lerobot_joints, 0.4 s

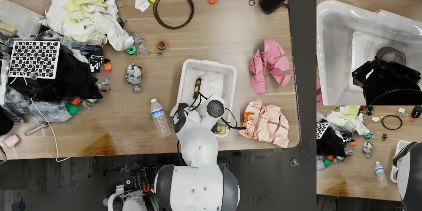R joints 0 34 -15 -133 31 165 -41, 468 -154 34, 0 0 -100, -1 100 0, 8. Camera 404 61 1352, 10 -1 -100, -9 -100 0
{"j1.pos": 0.4, "j2.pos": 33.9, "j3.pos": -14.5, "j4.pos": -133.1, "j5.pos": 30.7, "j6.pos": 164.9, "j7.pos": -41.0, "grip.pos": 9}

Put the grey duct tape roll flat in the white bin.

{"j1.pos": 0.4, "j2.pos": 33.7, "j3.pos": -14.5, "j4.pos": -133.4, "j5.pos": 30.7, "j6.pos": 164.9, "j7.pos": -41.0, "grip.pos": 6}
